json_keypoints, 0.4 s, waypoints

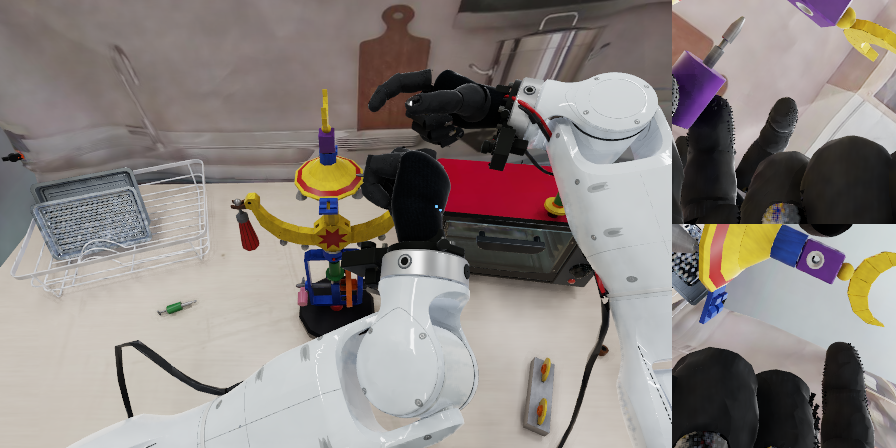R 507 -77 459, -50 82 27, -75 -57 33, 46, tips -19 -125 197, -10 -188 194, -4 -127 90, 6 -125 86, 10 -127 69. L 462 -69 398, 79 26 -56, 60 -10 79, 14, tips -18 148 187, -15 163 177, -11 134 94, -1 132 80, 10 126 67. Camera 95 -10 697, 69 2 -72, 0 -100 -3
{"right": {"points": [567.1, -175.3, 425.9, 532.1, -57.9, 447.5, 482.2, -95.4, 469.6], "thumb": [-19.2, -124.6, 196.8], "index": [-10.1, -188.4, 194.4], "middle": [-3.7, -127.0, 90.3], "ring": [6.4, -125.3, 85.9], "little": [10.3, -126.6, 69.4]}, "left": {"points": [367.7, -100.8, 465.3, 472.2, -71.0, 411.6, 451.7, -67.5, 384.5], "thumb": [-17.8, 147.6, 186.6], "index": [-15.4, 162.8, 177.4], "middle": [-11.0, 134.0, 94.4], "ring": [-1.3, 131.7, 79.6], "little": [9.9, 125.5, 67.0]}}

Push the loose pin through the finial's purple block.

{"right": {"points": [569.7, -177.6, 431.9, 533.0, -59.6, 453.9, 480.0, -103.5, 478.9], "thumb": [-22.8, -121.3, 197.4], "index": [-13.6, -192.4, 195.6], "middle": [-3.8, -127.0, 90.2], "ring": [6.3, -125.3, 85.8]}, "left": {"points": [390.7, -94.0, 478.2, 493.0, -60.3, 424.5, 482.0, -59.6, 407.8], "thumb": [-17.9, 147.6, 186.7], "index": [-15.5, 162.9, 177.5], "ring": [-1.4, 131.8, 79.4]}}
